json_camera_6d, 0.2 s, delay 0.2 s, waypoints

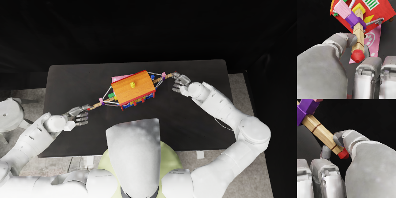R 134 -139 1148, -81 -56 19, 0 -33 -94, 13, tips -38 -82 195, -36 -101 195, -20 -74 103, 1 -77 96, 20 -84 87. L -296 42 1080, 93 -35 12, 0 33 95, 13, tips -41 82 195, -40 103 195, -20 74 102, 0 76 96, 18 82 86. Camera 1217, 1 -33 -94
{"right": {"position": [0.134, -0.139, 1.148], "rotation": [-0.592, 0.759, -0.271, 0.005, -0.332, -0.943], "gripper": 0.013, "thumb": [-0.038, -0.082, 0.195], "index": [-0.036, -0.101, 0.195], "middle": [-0.020, -0.074, 0.103], "ring": [0.001, -0.077, 0.096], "little": [0.020, -0.084, 0.087]}, "left": {"position": [-0.296, 0.042, 1.080], "rotation": [0.370, 0.878, -0.304, 0.004, 0.326, 0.945], "gripper": 0.013, "thumb": [-0.041, 0.082, 0.195], "index": [-0.040, 0.103, 0.195], "middle": [-0.020, 0.074, 0.102], "ring": [0.000, 0.076, 0.096], "little": [0.018, 0.082, 0.086]}}

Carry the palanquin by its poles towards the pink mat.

{"right": {"position": [0.130, -0.149, 1.151], "rotation": [-0.612, 0.745, -0.266, 0.006, -0.332, -0.943], "gripper": 0.000, "thumb": [-0.038, -0.082, 0.195], "index": [-0.036, -0.101, 0.195], "middle": [-0.020, -0.074, 0.103], "ring": [0.001, -0.077, 0.096], "little": [0.020, -0.084, 0.087]}, "left": {"position": [-0.306, 0.023, 1.086], "rotation": [0.348, 0.887, -0.305, -0.001, 0.326, 0.946], "gripper": 0.000, "thumb": [-0.041, 0.082, 0.195], "index": [-0.040, 0.103, 0.195], "middle": [-0.020, 0.074, 0.102], "ring": [0.000, 0.076, 0.096], "little": [0.018, 0.082, 0.086]}}
